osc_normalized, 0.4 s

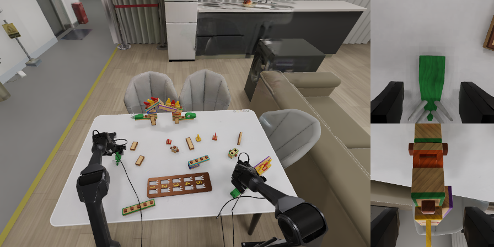R 312 -344 133, 36 -60 -72, 86 50 0, 60. L 514 411 53, 26 2 -97, 8 -100 0, 52. Camera -68 23 907, 69 -3 -72, -5 -100 0

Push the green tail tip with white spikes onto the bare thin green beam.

[0.000, 0.000, 0.000, 0.000, 0.000, 0.000, -0.51, 0.019, 0.000, -0.084, -0.001, 0.004, 0.000, -0.26]
